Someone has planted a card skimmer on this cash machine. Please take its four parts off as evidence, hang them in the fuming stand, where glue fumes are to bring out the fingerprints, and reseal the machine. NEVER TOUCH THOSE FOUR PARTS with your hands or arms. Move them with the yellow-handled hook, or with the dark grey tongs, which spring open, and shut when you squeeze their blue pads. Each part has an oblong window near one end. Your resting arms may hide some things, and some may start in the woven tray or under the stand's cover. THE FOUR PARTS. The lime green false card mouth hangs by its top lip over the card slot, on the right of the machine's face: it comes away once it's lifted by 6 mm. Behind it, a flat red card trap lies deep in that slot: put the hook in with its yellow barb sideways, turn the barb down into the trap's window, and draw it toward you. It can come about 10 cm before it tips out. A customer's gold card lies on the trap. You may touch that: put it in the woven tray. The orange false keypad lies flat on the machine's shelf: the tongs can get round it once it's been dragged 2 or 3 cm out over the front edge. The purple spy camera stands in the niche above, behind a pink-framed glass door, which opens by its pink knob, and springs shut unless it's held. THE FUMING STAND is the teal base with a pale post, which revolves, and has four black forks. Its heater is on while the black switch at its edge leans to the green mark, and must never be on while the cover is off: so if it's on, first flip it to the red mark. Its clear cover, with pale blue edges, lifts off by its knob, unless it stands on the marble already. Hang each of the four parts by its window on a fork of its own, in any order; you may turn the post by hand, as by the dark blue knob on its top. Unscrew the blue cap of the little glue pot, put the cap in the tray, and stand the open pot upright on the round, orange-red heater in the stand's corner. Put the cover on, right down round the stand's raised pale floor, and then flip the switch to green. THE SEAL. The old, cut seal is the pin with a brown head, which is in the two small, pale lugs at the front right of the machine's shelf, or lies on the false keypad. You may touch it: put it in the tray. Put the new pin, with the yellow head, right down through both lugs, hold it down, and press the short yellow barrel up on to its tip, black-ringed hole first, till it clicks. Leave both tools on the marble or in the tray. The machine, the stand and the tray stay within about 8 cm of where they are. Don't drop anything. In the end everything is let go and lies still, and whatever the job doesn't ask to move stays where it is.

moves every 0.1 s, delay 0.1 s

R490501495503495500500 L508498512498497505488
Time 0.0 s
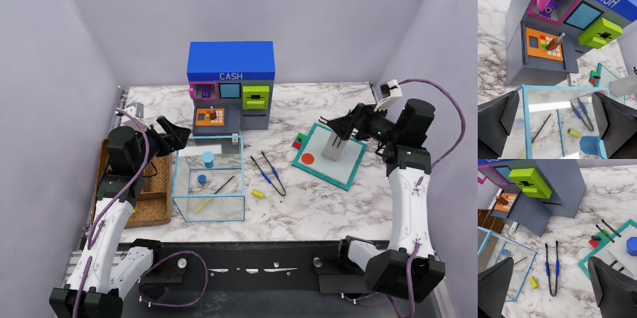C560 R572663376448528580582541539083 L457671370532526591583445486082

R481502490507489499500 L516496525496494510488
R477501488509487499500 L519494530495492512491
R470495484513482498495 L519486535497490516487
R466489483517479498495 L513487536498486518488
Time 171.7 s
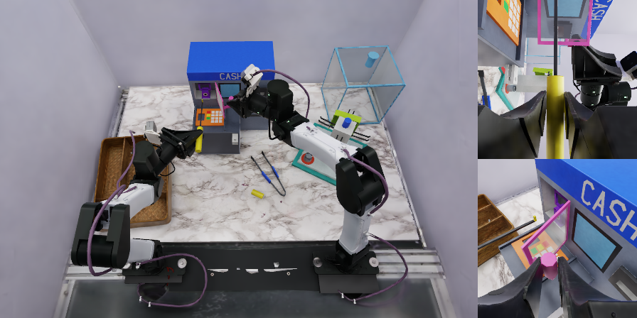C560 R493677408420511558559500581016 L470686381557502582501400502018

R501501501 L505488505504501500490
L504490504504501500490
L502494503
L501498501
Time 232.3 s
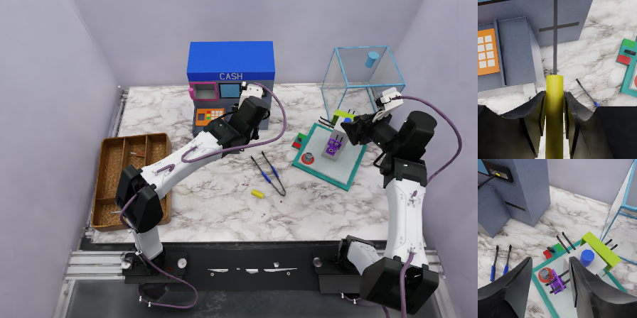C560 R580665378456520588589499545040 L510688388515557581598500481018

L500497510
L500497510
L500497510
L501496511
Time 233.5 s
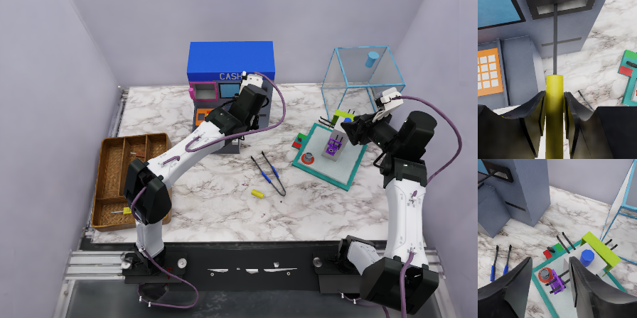C560 R580665378456520588589499545040 L510687396515557581598500481018

L500499502
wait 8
L500499501502500503490
L500500501502500506490
L500500501503500509490
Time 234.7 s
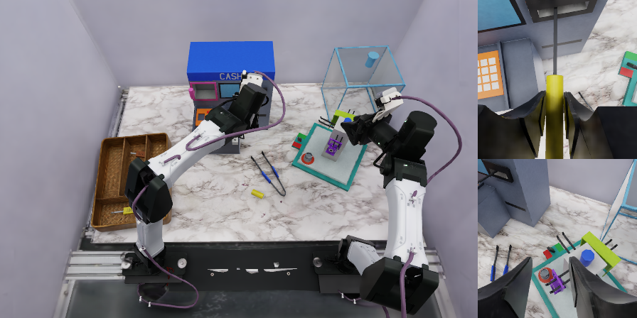C560 R580665378456520588589499545040 L510687397515557581598501481018

L498501502503499511490
L498503500503498513490
L499504498503499514490
L499503498502499511490
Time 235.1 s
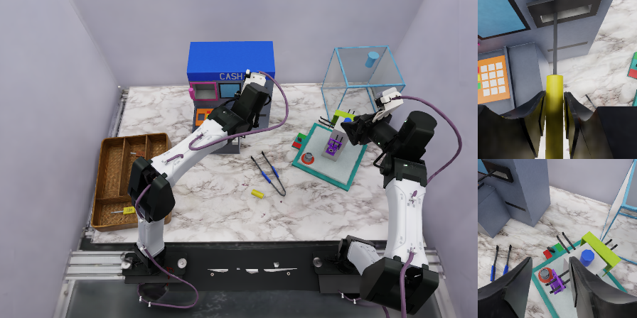C560 R580665378456520588589499545040 L509687398511556582598509481018

L498502498502499508490
L497500499501498505490
L498499499501498504490
L499500498501498503490
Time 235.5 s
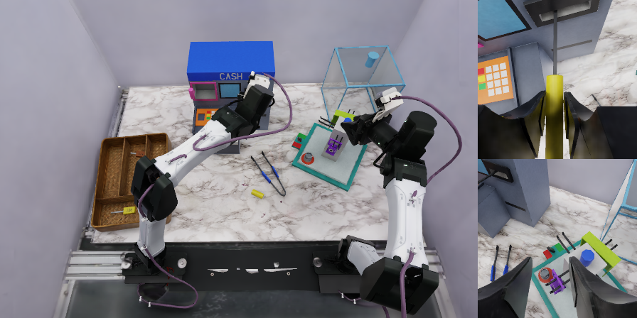C560 R580665378456520588589499545040 L509688398508556583597515480018

L499501498501499503490
L499502498501499507490
L500503498501499510490
L500502499502499512490
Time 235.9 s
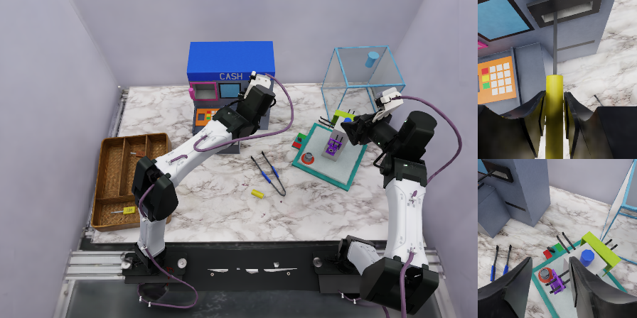C560 R580665378456520588589499545040 L509687398506555583597518482018

L499502499502500514490
L497500499502499514490
L496499500502499514490
L497498500503499514490
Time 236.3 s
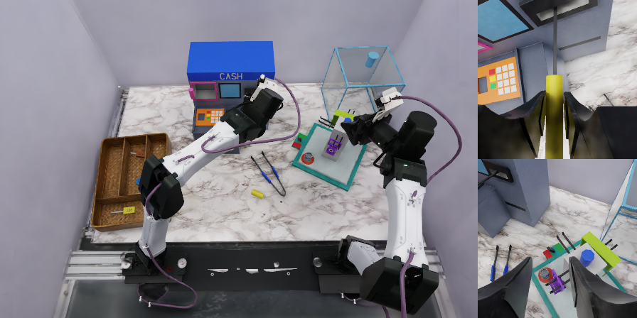C560 R580665378456520588589499545040 L509688398499554584594530481018

L496499500502499515490
L496500499502499516490
L496499500502499515490
L496499499502499515490
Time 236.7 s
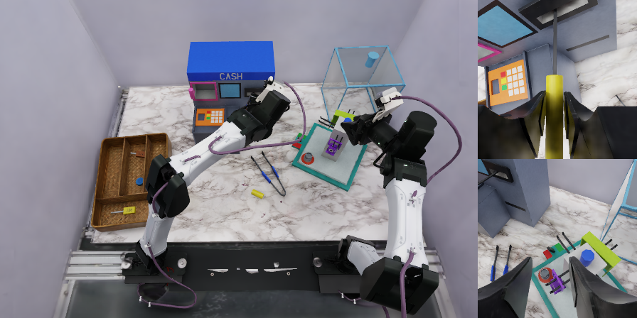C560 R580665378456520588589499545040 L510688398493551586589542482018

L495498500502499515490
L496498500502499516490
L496498500502499516490
L496498500501499516490
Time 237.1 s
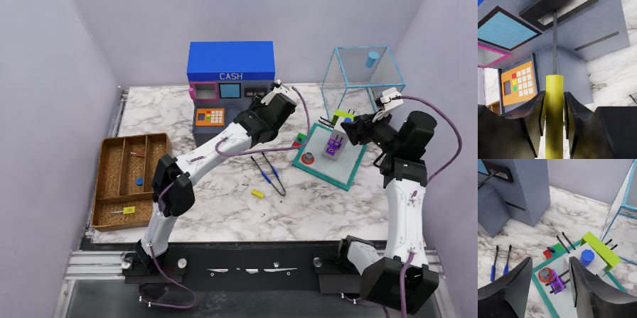C560 R580665378456520588589499545040 L509688399487548587582554483018

L495498500501499516490
L495498500501499516490
L494498500501499516490
L495498500501499516490
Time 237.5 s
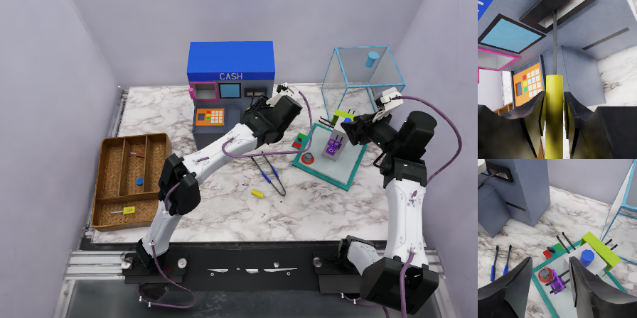C560 R580665378456520588589499545040 L509688399481544588574565483018

L496498500501499516490
L495499497501499513490
L495500494500499509490
L495501491500498506490
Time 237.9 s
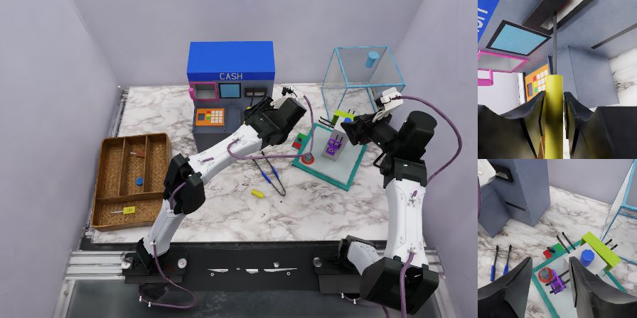C560 R580665378456520588589499545040 L509687399476540588566574484018

L495503490500498505490
L494503491499498504490
L494503493499498503490
L493504495499498503490
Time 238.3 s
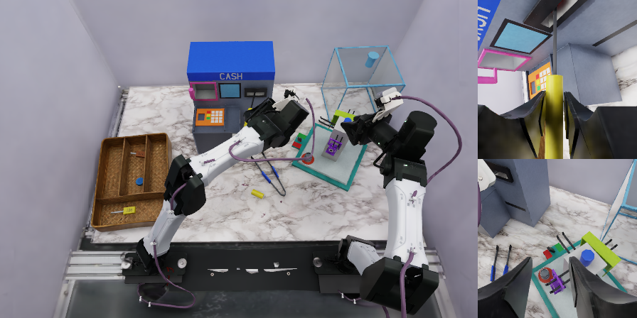C560 R580665378456520588589499545040 L510687398475539589563576484018

L493503496
L494503497
L494503497
L494503497
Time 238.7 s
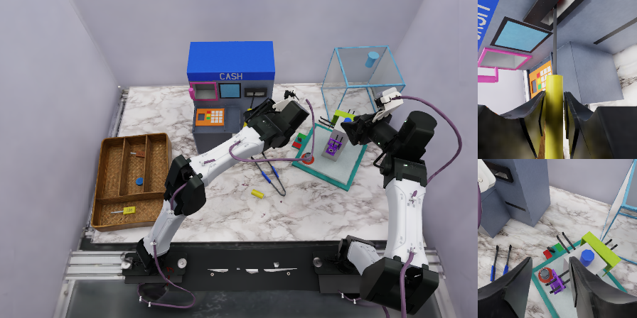C560 R580665378456520588589499545040 L509687397474539588563576484018

L496503497
L497502498
L498501498
L499500498
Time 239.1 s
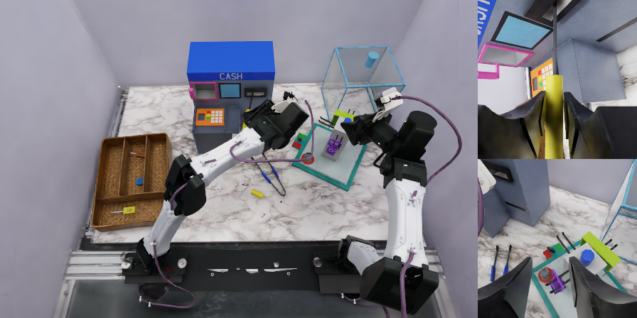C560 R580665378456520588589499545040 L508688397472538588562577487018

hold
hold
hold
hold
hold
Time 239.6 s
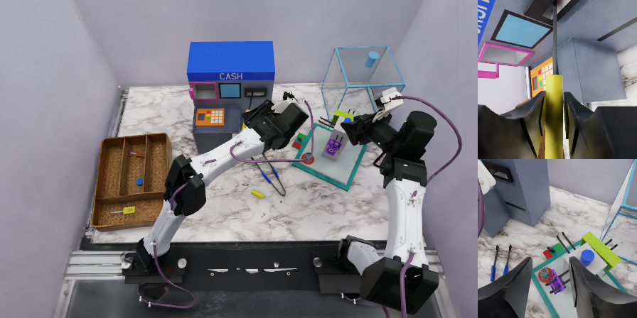C560 R580665378456520588589499545040 L508688397471538588562577487018

L500500495
L501501492
L501501489
L503502487
